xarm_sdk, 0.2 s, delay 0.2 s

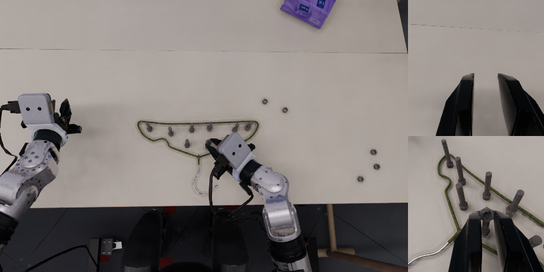R 310 -2 57, 49 73 -48, 83 -56 -1, 12. L 339 334 94, 85 21 -48, 24 -97 0, 22. Camera 151 24 719, 26 -1 -97, 15 -99 5
right.set_servo_cartesian([310.0, -1.9, 57.4, -178.9, -61.3, 54.8])
right.set_gripper_position(126)
left.set_servo_cartesian([338.9, 333.9, 93.5, 179.9, -61.1, 14.2])
left.set_gripper_position(227)

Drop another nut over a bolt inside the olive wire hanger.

right.set_servo_cartesian([310.1, -2.7, 53.6, -178.7, -49.9, 54.7])
right.set_gripper_position(0)
left.set_servo_cartesian([339.1, 333.8, 93.7, 180.0, -61.1, 14.1])
left.set_gripper_position(230)
